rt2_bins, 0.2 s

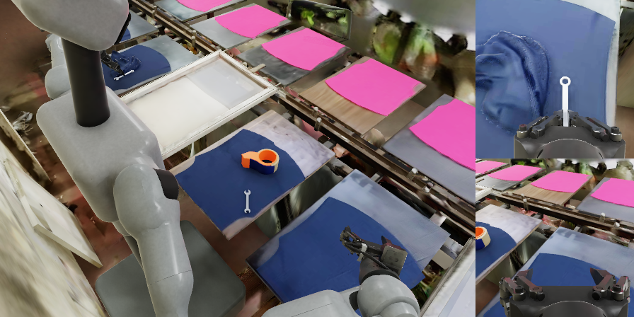R 409 -560 248, 70 42 -58, 50 -86 -2, 89. L 372 856 40, 47 6 -88, 16 -99 2, 9. Camera -112 -634 997, 44 50 -75, 76 -66 1

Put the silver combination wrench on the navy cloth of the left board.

0 128 128 128 128 128 128 0 126 128 117 128 130 126 255
